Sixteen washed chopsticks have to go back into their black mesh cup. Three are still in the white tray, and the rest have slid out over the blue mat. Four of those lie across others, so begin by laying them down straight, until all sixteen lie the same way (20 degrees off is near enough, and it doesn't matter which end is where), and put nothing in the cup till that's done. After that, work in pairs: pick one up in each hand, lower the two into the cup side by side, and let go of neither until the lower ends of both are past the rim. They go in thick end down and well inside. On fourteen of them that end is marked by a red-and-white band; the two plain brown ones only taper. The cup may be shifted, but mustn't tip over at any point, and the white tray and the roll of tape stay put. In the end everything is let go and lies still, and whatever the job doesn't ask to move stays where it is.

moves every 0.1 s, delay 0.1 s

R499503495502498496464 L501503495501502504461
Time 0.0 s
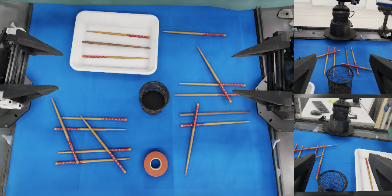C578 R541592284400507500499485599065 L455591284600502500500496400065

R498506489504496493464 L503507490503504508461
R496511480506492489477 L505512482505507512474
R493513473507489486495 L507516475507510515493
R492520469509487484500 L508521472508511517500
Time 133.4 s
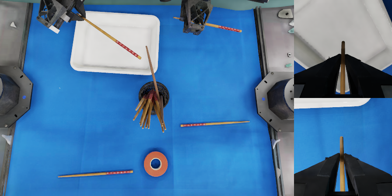C578 R525632341477596515507486599004 L452624336522596515559474577003

R493466476505497510497 L510468478510521495498
R493468476505496510497 L511469478510522495498
R493470475505496510497 L511471477509522495498
R493471475504496511497 L512471478510522494498
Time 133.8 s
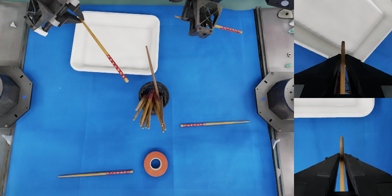C578 R523621334466592519505482598004 L455614327532593518575464555003

R492472475504496511497 L514471478510521493498
R493475474503496510497 L516471478510521493498
R492476474503496510497 L518472478511521493498
R491477474503495510497 L519472479511521492498
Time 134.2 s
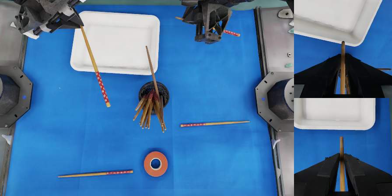C578 R522611326454586521504478597004 L459606318542589518584455530003

R491478475503495511497 L519474480511521491498
R492479476503495511497 L520475481511521491498
R491480475502496511497 L520476480512521491498
R491482474501495510497 L521477480512520491498
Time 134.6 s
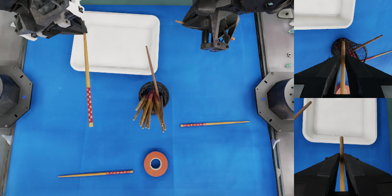C578 R520604319442578522502475597004 L464599310553584516584446502003

R491484475501495510497 L522477480512520490498
R492485476501495511497 L522479481512519490498
R492485476501495511497 L522480482513518490498
R492486476500495511497 L523481482513518489498
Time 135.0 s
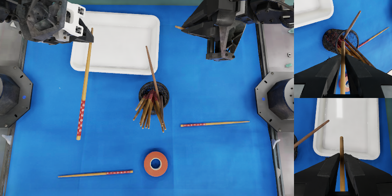C578 R518597311431570520500473596004 L469595302563577512577441475003

R491487476500495511497 L522482482514518488498
R491489476500496510497 L522483483514518488498
R492490476499496510497 L521487484514517489498
R491491476499495511497 L521490485514516489498
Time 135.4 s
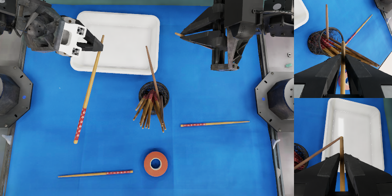C578 R516592304422560516499472596004 L476590296574567508561439450003

R492491478499495511497 L521492485515515489498
R492492478499495511497 L522493485515515489498
R492493478499495510497 L522495486516514489498
R493494478498495510497 L521495487516513488498
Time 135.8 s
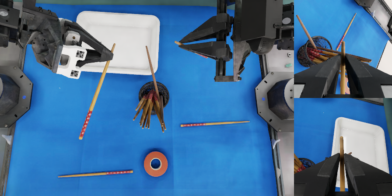C578 R514589297414549512497473596004 L482587290583556504542443429003

R493495479498495510497 L520496488516513487498
R493495479498496511497 L520496488517512487498
R493497480498496510497 L519496489516511487498
R494496480498495511497 L519496489517510487498
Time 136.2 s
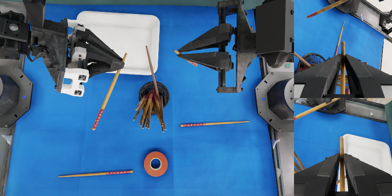C578 R512586291408538507497474597004 L487586286590544500523455414003

R494498481498495510497 L518498491517509487498
R494499481497496510497 L518497491517508486498
R495499482498496510497 L517497492517507486498
R495500483497496510497 L516497493517507486498
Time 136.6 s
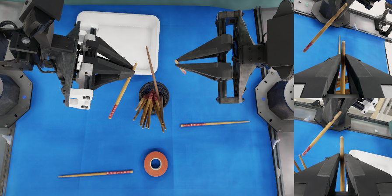C578 R511585286403525502495476597004 L493585282595531498507472404003

R496502487498497506497 L511497496512505490498
R495504488498497506497 L510498495512504490498
R496505489498497506497 L510497495513504490498
R496505488498497505497 L510497495511503490498
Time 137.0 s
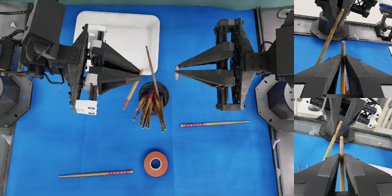C578 R511584283401515498495478597004 L496585280598520496498488401003

R496506488498497505497 L510498496511503490498
R495506488497497505497 L510498496513502489498
R495505488498497505497 L509498497512502490498
R496505489498497506497 L507498497511501490498
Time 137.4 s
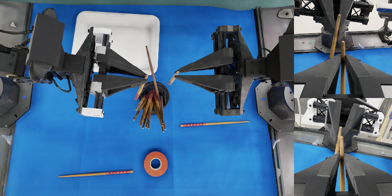C578 R510583280400507496495480598004 L498585279599510495494504400003

R497506490498498506497 L507497497512501489498
R497505492498498504497 L505498499508500492498
R497505494 L504498500503500496498
R497507495 L503498500
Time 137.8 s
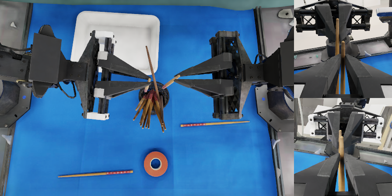C578 R510583279400499495495482598004 L500585278600501494494516402003

R497507496 L503499500
R496506497 L503499500
R497506496 L502498501
R498504497 L502498500
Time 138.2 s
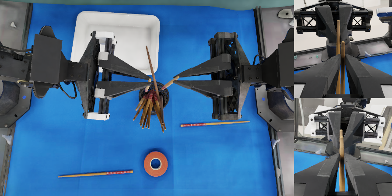C578 R510584278400500494494482598004 L500585278600501494494516402003

R499501497 L502498500
R499501498 L501498501
L501497500
L500496501
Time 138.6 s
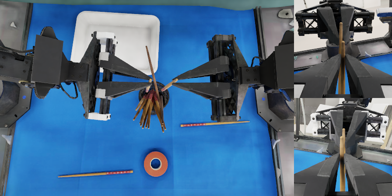C578 R510585277400500493493482598004 L500585278600501494494516402003

L501498501
L500497501
L500497500
hold
hold
